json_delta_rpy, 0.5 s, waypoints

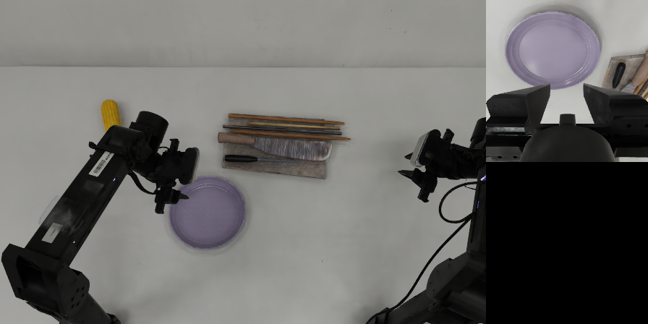R 371 -383 153, 40 43 -81, -86 48 -17, 37. L 325 132 129, 3 -42 -91, 99 -14 10, 44. Camera -3 -10 892, 46 1 -89, 1 -100 -1

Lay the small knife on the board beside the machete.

{"done": true}
